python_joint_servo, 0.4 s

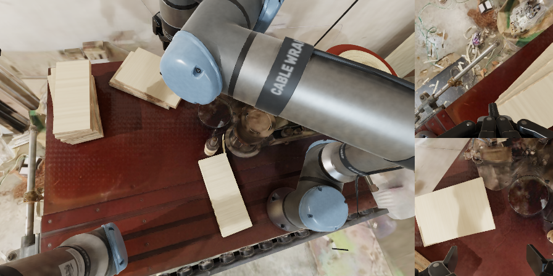R joints -39 -92 -95 -77 81 102, 470 -63 308, 19 0 -98, -78 -61 -15, 88. L joints -77 -91 -95 -91 103 -38, 469 398 290, -15 19 -97, 75 -62 -24, 0. Camera 88 0 747, 31 -18 -93, -23 -97 11
right.servo_j([-0.680, -1.597, -1.656, -1.341, 1.420, 1.787])
right.gripper.move(0.088)
left.servo_j([-1.344, -1.583, -1.660, -1.582, 1.794, -0.670])
left.gripper.move(0.000)

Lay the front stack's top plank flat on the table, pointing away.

right.servo_j([-0.665, -1.672, -1.604, -1.329, 1.442, 1.885])
left.servo_j([-1.353, -1.645, -1.616, -1.625, 1.793, -0.760])
